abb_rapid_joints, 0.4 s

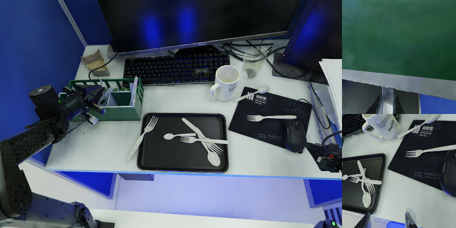R joints -32 40 42 -60 -49 -15, 208 -278 203, 67 45 -59, 16 -86 -48, 30. L joints 20 87 40 22 44 -157, 416 322 148, 83 -43 -34, 48 88 6, 11. Camera -2 3 723, 49 11 -87, 7 -99 -9
T_ROB_R: MoveAbsJ [-31.7,39.9,42.2,-60.2,-48.8,-15.1], vmax, fine, tool0;
T_ROB_R: g_MoveTo 30.5;
T_ROB_L: MoveAbsJ [20.1,87.3,40.4,21.9,43.8,-156.6], vmax, fine, tool0;
T_ROB_L: g_MoveTo 11.1;

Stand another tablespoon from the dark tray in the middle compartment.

T_ROB_R: g_MoveTo 30.1;
T_ROB_L: MoveAbsJ [20.2,87.9,40.3,22.7,43.5,-156.3], vmax, fine, tool0;
T_ROB_L: g_MoveTo 0.0;
